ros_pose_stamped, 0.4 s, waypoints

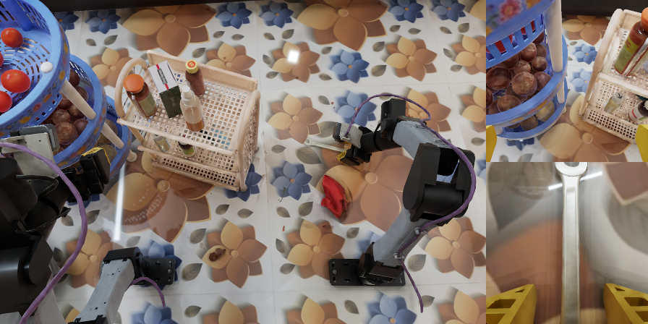R 358 -276 13, 14 55 -82, 97 -24 0, 44. L 179 333 424, 83 10 -56, 13 -99 2, 93. Camera -26 23 987, 33 0 -94, 0 -100 0
right_pose: {position: {x: 0.3579, y: -0.2761, z: 0.0130}, orientation: {x: -0.751, y: -0.590, z: -0.234, w: 0.183}}
right_gripper: {position: 0.0438}
left_pose: {position: {x: 0.1789, y: 0.3331, z: 0.4243}, orientation: {x: -0.880, y: -0.063, z: -0.471, w: 0.022}}
left_gripper: {position: 0.0929}

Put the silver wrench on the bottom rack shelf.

right_pose: {position: {x: 0.3579, y: -0.2760, z: 0.0130}, orientation: {x: -0.751, y: -0.589, z: -0.234, w: 0.183}}
right_gripper: {position: 0.0334}
left_pose: {position: {x: 0.1787, y: 0.3330, z: 0.4240}, orientation: {x: -0.880, y: -0.062, z: -0.471, w: 0.022}}
left_gripper: {position: 0.0930}
